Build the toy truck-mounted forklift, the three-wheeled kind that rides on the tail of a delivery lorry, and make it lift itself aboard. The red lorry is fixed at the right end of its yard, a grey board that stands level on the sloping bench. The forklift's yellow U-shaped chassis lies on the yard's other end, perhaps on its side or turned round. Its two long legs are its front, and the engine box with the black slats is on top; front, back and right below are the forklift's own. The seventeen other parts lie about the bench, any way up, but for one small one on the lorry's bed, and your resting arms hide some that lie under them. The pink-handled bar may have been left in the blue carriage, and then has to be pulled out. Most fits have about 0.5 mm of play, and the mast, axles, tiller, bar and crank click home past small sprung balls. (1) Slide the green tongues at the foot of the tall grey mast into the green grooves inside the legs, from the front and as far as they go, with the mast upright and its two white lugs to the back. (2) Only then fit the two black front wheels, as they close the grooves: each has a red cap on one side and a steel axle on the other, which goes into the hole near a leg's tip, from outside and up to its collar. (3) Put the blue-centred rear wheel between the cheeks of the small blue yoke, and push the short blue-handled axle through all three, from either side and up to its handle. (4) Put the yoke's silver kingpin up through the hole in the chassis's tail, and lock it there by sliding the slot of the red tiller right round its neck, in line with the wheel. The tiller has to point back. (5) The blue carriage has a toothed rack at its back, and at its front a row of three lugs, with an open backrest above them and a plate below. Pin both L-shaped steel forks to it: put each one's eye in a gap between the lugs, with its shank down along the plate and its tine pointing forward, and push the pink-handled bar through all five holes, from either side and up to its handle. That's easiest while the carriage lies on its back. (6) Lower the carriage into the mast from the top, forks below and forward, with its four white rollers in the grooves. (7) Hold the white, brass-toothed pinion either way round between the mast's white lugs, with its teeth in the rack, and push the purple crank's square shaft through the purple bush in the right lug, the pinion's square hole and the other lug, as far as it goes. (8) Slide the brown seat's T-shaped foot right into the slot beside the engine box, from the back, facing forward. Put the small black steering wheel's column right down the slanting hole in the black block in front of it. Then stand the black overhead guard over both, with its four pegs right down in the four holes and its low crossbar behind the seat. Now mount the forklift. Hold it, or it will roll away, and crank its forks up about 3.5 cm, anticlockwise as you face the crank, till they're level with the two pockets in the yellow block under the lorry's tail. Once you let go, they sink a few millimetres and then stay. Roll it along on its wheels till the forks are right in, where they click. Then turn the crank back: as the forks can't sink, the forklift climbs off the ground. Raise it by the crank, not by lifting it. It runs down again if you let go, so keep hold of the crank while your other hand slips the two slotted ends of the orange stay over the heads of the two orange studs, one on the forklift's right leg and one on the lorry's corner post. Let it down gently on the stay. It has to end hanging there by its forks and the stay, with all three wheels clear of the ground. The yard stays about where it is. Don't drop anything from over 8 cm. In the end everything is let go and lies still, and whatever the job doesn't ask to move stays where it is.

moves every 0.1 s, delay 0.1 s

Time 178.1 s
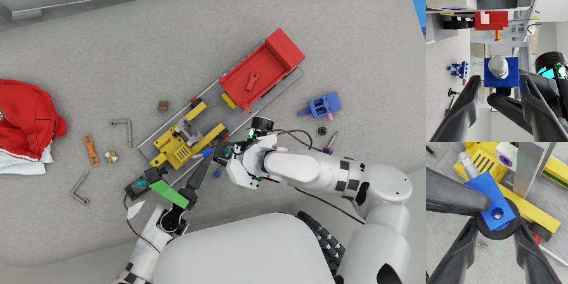C583 R504729271433572518526500597025e575694250 L501728270551500586502400499028e461713197

L498499500499500500472
L499499500500500500482
L500499500500500500482
L500499500500500500482
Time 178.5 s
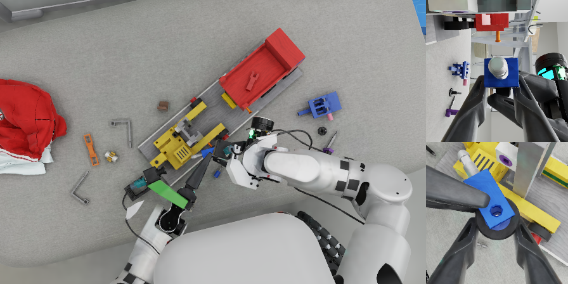C583 R504729271432572518526500597025e575694250 L500728270551501586503400500019e461712197

hold
R498500500
R497500500
R498500500
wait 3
R500501501500500500517
R500501500500500500517
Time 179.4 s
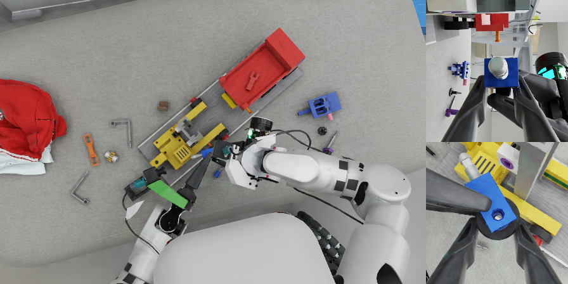C583 R504729271432572518526500597026e575694250 L500728270551501586503400500019e461712197

R500500500500499500513
hold
hold
hold
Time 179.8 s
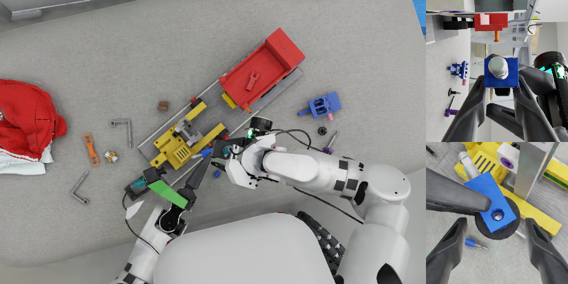C583 R504729271432572517525500597040e575694250 L500728270551501586502400500019e461712197

hold
R502497500
R505495499
R510490498
R513486497
R509492498
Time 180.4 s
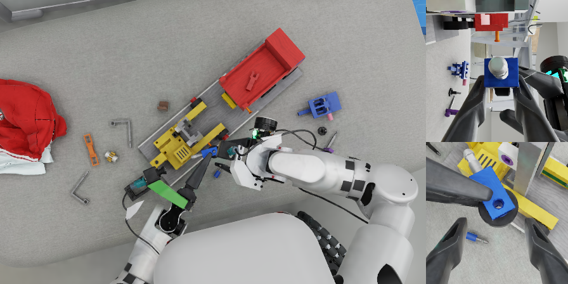C583 R507725270432571517525500597040e577693250 L500728270551501586503400500019e461712197

R503498500
hold
hold
L493498499e495499499
L475493496500499500490e481494493
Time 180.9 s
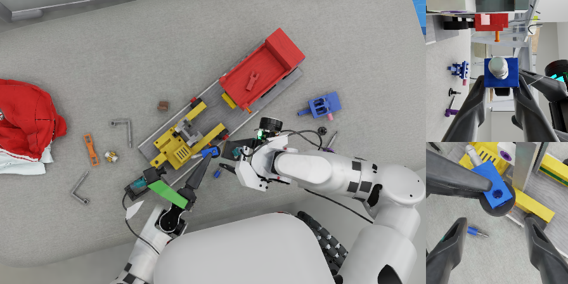C583 R508725270432572517525500597040e579691250 L500728270551501586502400500019e460712196

L459486492e467487487
L456479489e462482485
L465478488e466480487
L480484491500502501490e478485492
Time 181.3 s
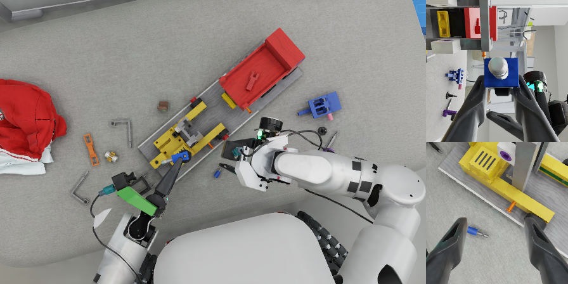C583 R508725270432572517525500597040e579691250 L484721266550500586502400500019e449707192

L492494496e491493497
hold
hold
hold
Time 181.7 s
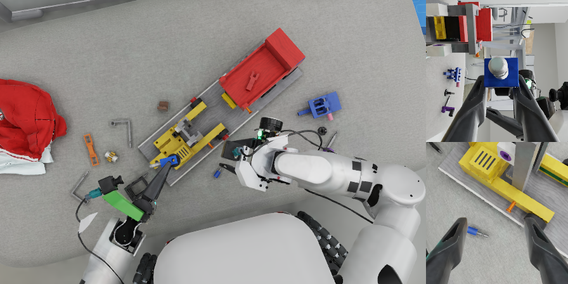C583 R508725270432572517525500597040e579692250 L481718265552501586502400499019e444704191

hold
R498503498500498499500e498501501
R493510493502492497500e492502504
R486518487505483494500e484503508
R482525481508476491500e477502511
R483531477510470487500e472501512
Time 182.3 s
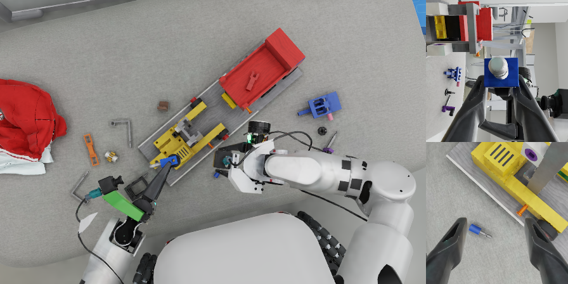C583 R504730267435576510508494600040e574692252 L481718265552501586502400499019e444704191

R489535477512465484500e469499513
R496535481514463482500e467496512
R504533488516463479500e468494511
R509529497517465479500e469492508
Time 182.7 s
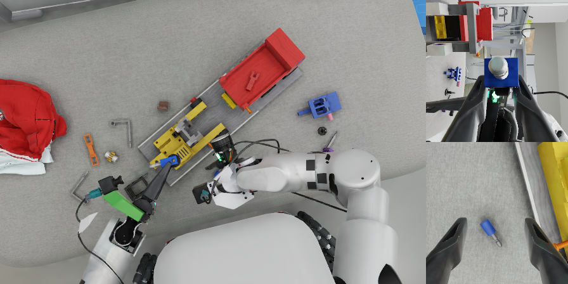C583 R502745258456590496454481587040e562691257 L481718265552501586502400499019e444704191

R512522505515470481500e474492506
R512515509512478484500e480493504
R507508507508487490500e488496502
R502502503504494496500e495498501
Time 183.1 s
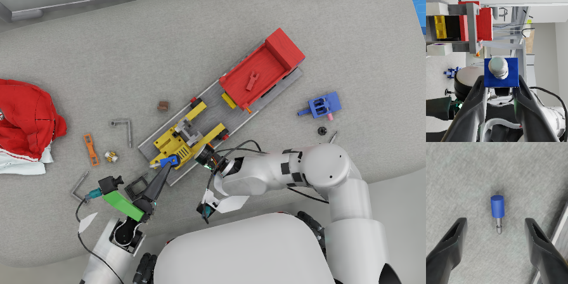C583 R506754260481598502421483559040e553688259 L481718265552501586502400500019e444704191

hold
hold
hold
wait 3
R499501500500500500486
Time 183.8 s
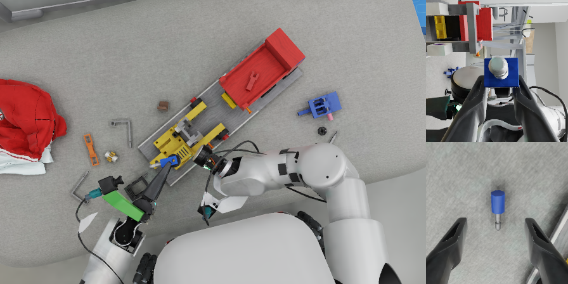C583 R507754260483598504419483556040e552688259 L481718265552501586502400500019e444704191

R499502500500501500486
R499503500501501499492
R499503500
R499503500e492495502
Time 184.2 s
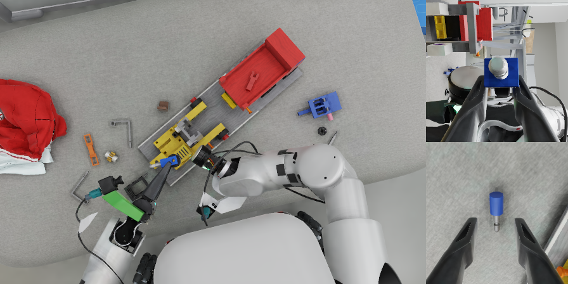C583 R506755260483598505419483556027e551688259 L481718265552501586502400500019e444704191

R499504500e492494502
R499503502
R499503501
R499503500
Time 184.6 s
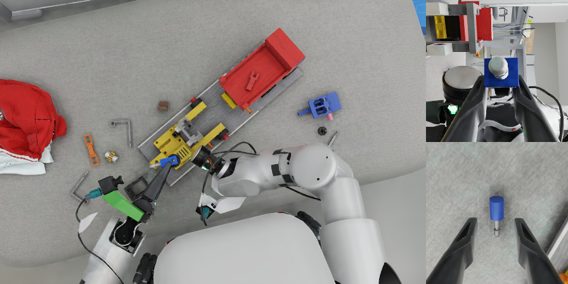C583 R506756260484598505419483556027e549687259 L481718265552501586502400500019e444704191

R499503500
R499503500
R500504500
R500504500e494498500
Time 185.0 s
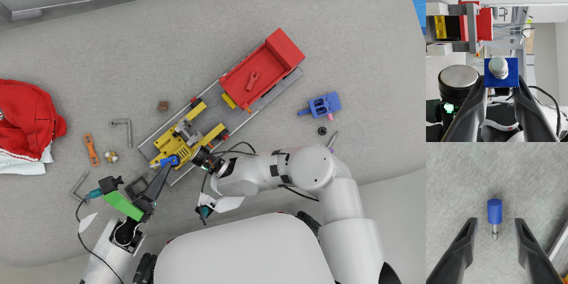C583 R506757260484598505419483556027e547688259 L481718265552501586502400500019e444704191

R499504500e493497500
R498502502
R499503501
R500502500
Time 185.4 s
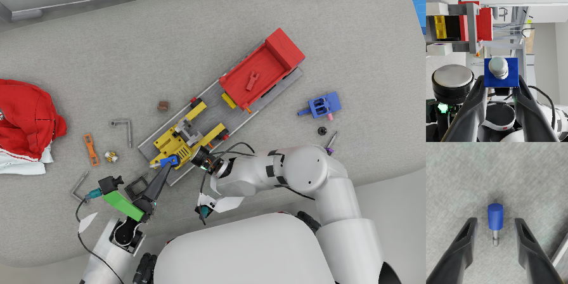C583 R505758260484598505419483556027e546687259 L481718265552501586502400500019e444704191

R500502499
R499503500
R499503500
R500503500
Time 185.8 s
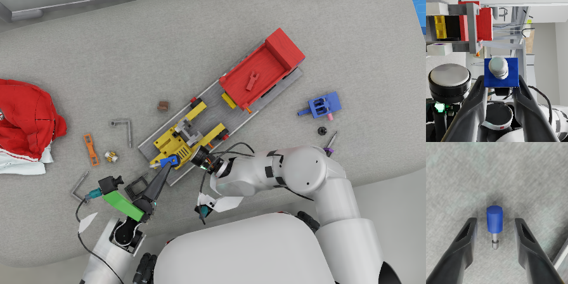C583 R505759261483598505419483556027e545688258 L481718265552501586502400500019e444704191

R500503500
R499503500
R499503500
hold
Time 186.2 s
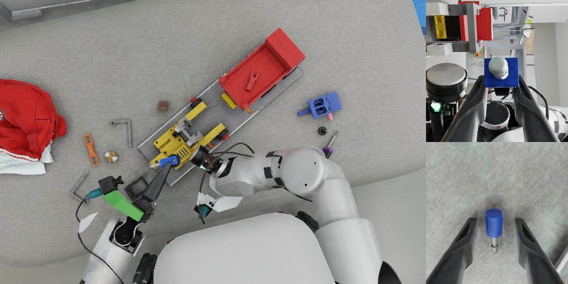C583 R505760261483598505419483556027e545689258 L481718265552501586502400500019e444704191

hold
hold
hold
R500500499500500500473
R500500499500500500473
